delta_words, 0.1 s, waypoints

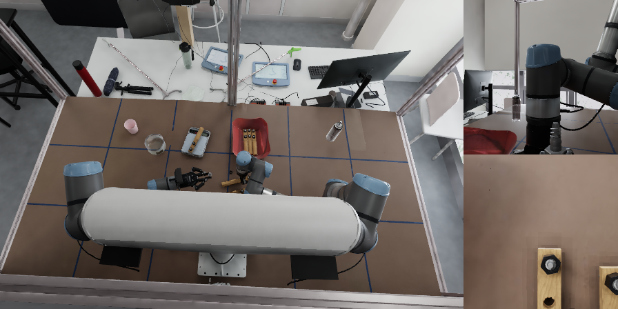R 85 1563 564, 0 100 0, 26 0 -97, 41. L -102 1387 514, 98 0 21, 21 0 -98, 21. Camera 1609, 1 91 42, 100 -2 0

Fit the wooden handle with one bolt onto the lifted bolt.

R right 5 down 25 away 1 tipaway 0 close 1 L tipaway 0 close 21
